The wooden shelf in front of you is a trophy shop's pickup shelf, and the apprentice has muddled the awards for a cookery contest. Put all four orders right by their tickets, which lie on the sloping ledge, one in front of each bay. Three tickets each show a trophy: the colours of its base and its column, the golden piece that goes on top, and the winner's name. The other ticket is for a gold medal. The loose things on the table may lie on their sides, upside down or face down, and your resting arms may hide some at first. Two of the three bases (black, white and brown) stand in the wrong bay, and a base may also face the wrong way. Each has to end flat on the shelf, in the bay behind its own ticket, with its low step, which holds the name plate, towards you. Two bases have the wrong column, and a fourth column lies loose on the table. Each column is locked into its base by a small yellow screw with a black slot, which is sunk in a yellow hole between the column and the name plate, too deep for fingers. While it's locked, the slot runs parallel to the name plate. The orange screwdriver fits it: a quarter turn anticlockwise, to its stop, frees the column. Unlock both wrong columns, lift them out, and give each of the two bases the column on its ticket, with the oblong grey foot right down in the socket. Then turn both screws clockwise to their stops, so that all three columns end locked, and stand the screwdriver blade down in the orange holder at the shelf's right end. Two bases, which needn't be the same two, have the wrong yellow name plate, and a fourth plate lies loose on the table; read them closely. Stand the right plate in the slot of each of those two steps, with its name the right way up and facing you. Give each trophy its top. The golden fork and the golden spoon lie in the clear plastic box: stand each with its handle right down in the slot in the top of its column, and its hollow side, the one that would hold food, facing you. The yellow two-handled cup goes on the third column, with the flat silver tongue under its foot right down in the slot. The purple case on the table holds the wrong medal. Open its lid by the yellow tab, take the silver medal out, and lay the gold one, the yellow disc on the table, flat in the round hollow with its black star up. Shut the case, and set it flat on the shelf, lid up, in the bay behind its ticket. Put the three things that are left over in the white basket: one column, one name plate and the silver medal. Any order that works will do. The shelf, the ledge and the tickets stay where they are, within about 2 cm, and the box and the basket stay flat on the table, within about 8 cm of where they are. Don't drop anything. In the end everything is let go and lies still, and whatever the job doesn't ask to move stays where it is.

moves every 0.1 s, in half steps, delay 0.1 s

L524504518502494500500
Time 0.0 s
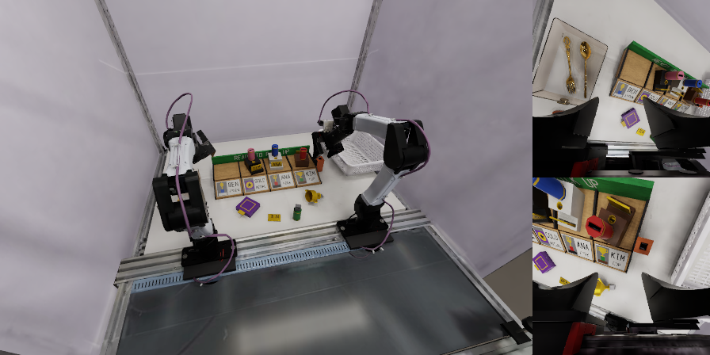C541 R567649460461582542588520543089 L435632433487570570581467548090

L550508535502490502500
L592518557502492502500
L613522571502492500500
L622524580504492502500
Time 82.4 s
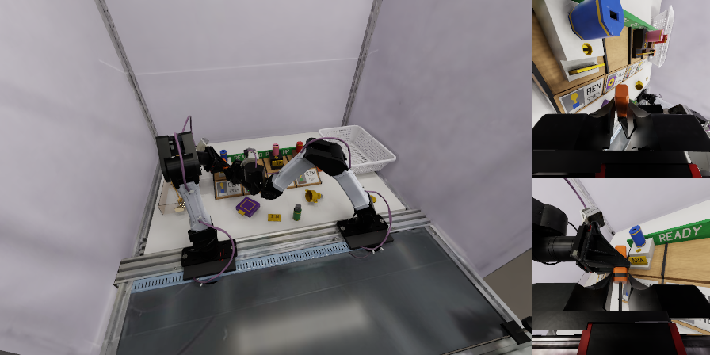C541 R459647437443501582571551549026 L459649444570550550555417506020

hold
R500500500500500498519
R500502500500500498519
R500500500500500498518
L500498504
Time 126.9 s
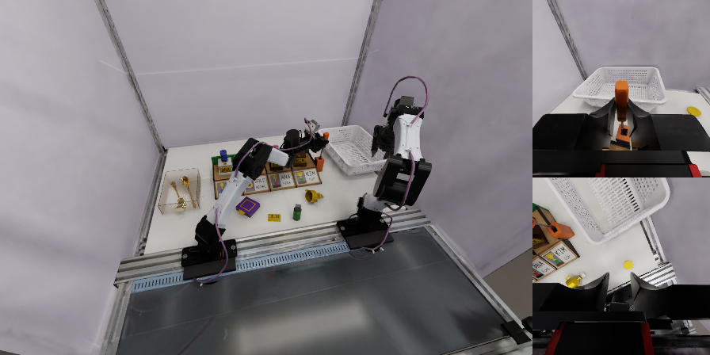C541 R618628434516583554596500471044 L576635476590479539541507409020

L498630498474496525490
L498630498474496525490
L496628500474496525490
L496628500472496525490
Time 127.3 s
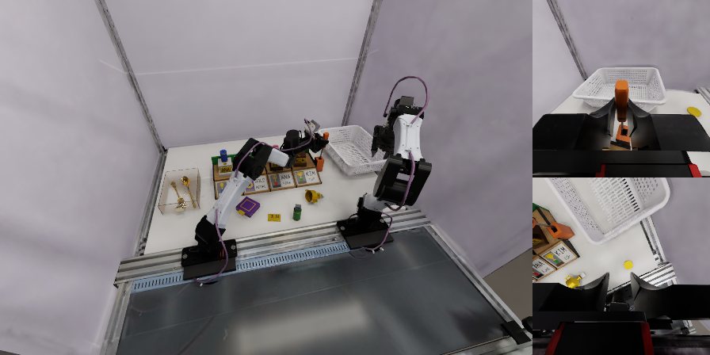C541 R618628434516583554596500471044 L576635476590478538541507409020

L496628500472496525490
L496628500472496527490
L496612500470496527490
L496598500471496529490
L496580498470496527490
L496562498470496527490
L496544498470496527490
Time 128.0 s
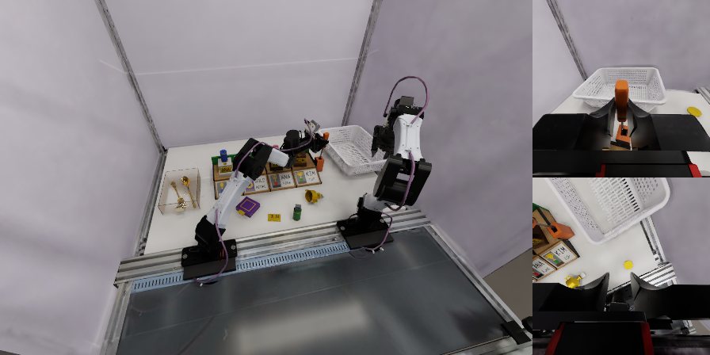C541 R618628434516583554596500471044 L576635476590479538541507409020

L496526496474496525490
L494490497482496518490
L492444497491496509490
L491420495496496504490
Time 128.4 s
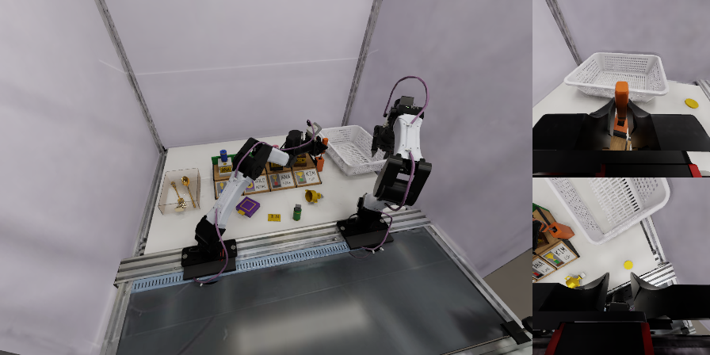C541 R618628434516583554596500471044 L576643476591493541541500409020

L493404495502498500490
L493404493
L495406492508500495490
L495404492509500493490
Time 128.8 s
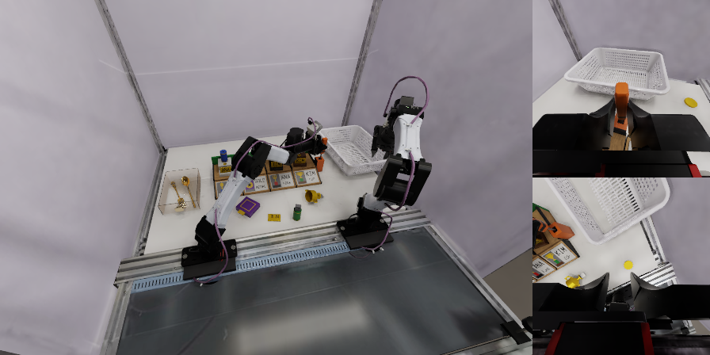C541 R618628434516583554596500471044 L576643476590498543543498409020

L495404492509500493490
L495406492509500493490
L495404492509500493490
L497406492511500491490
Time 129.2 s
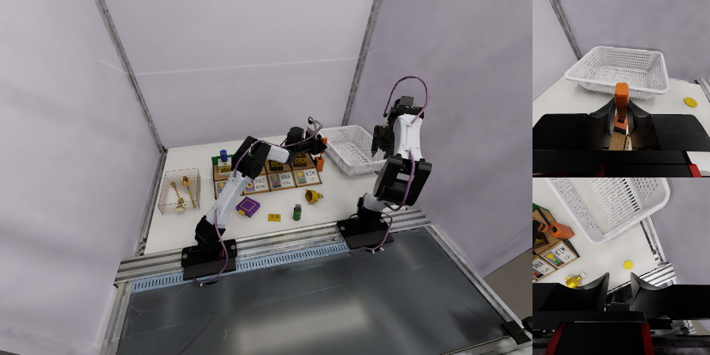C541 R618628434516583554596500471044 L575643476590500543543498410020

L497412494511502491490
L500434496511502491490
L502474498506502495490
L502518500
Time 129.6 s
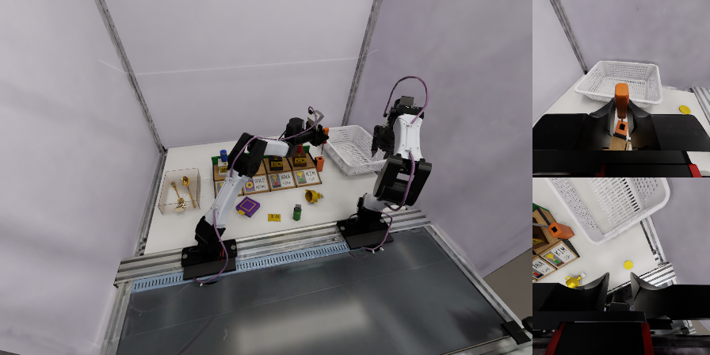C541 R618628434516583554596500471044 L575626476590492542543502410020

L504538502
L502538502
L502536502
L502536504
L502536504
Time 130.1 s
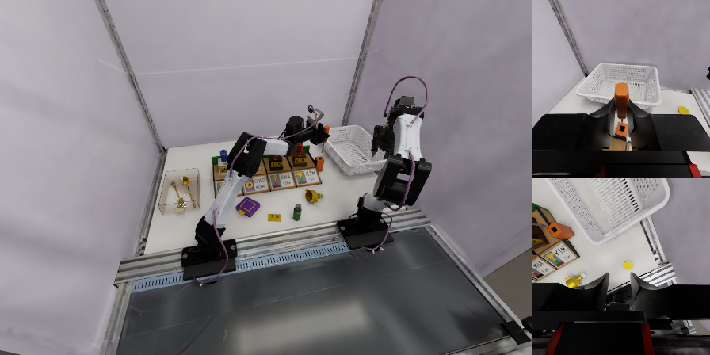C541 R618628434516583554596500471044 L575626475590492542542502409020

L502534502
L500526502
L500512500
hold
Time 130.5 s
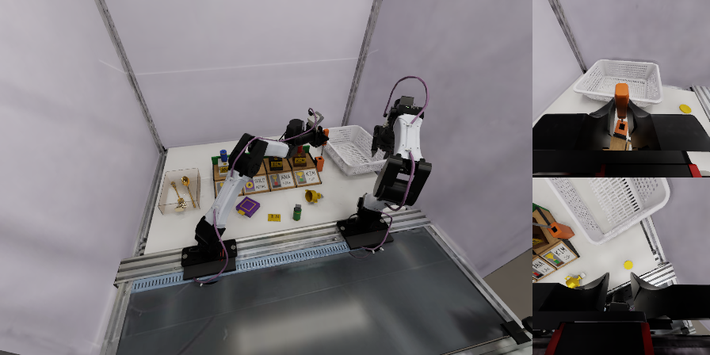C541 R618628434516583554596500471044 L575631476591494542542501409020

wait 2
L498506500498500502490
L498512500497500506490
L498512500497500506490
L498510500497500506490
L498508500497500506490
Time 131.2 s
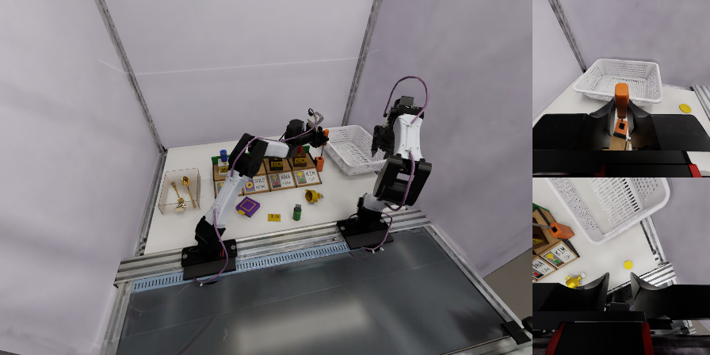C541 R618628434516583554596500471044 L575632476591494542542501409020

L498508500
L500506500
L498504500
hold
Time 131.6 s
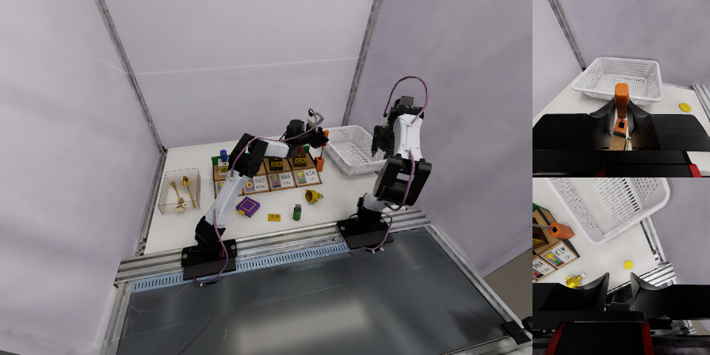C541 R618628434516583554596500471044 L575633476591496542542500409020

hold
L500494500
L500490502
L500488502
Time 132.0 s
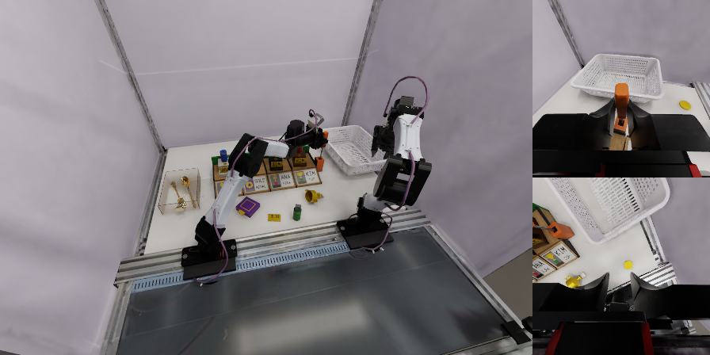C541 R618628434516583554596500471044 L575634476591499542542500409020

L500486502
L500486500
L500486502
L500486502
L500486502
L500488502
L500488502
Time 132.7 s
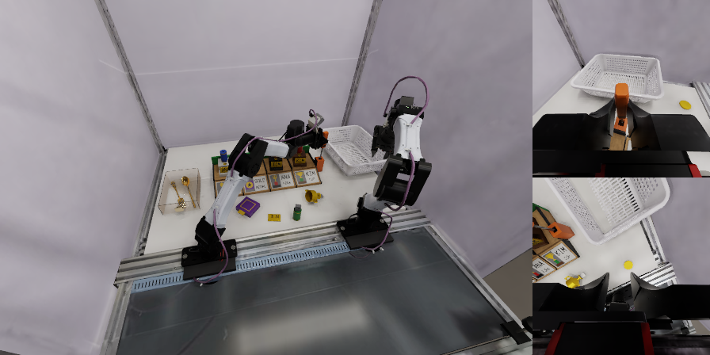C541 R618628434516583554596500471044 L575634476591499542542500409020

L500492500
L500494500
hold
hold
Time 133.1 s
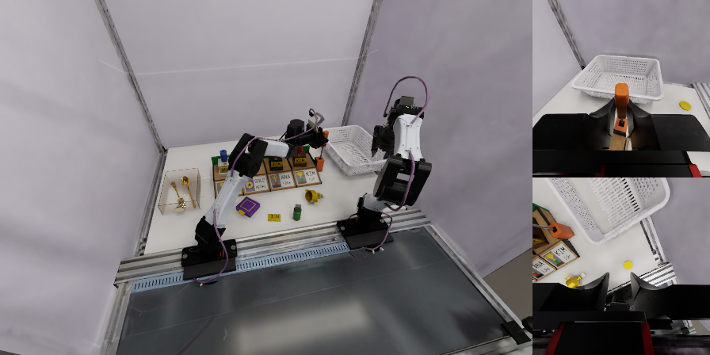C541 R618628434516583554596500471044 L575633476591498542542500409020

L498500500
L500502500
L500506500
L500510500
L500514500
L500518500
L500526500
L500536500
L498548500
L498562498
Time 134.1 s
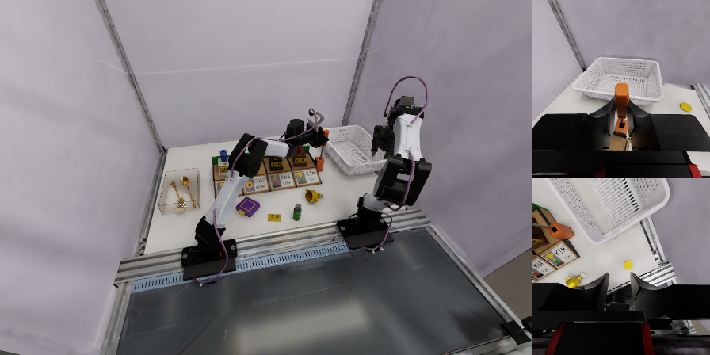C541 R618628434516583554596500471044 L575632476591496542542502409020

L498578498
L498592498494500505490
L498600500493500507490
L498600498493500507490
